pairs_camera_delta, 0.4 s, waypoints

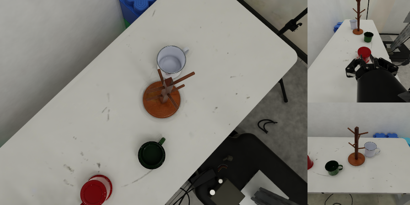R -257 355 730, 56 -55 62, 76 64 -12, 41. Camera 914, 0 -15 -99

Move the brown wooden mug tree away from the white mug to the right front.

position x=+71 y=-77 z=-62 rotation rx=+0.6 ry=-2.9 rz=-14.4 grip=+1
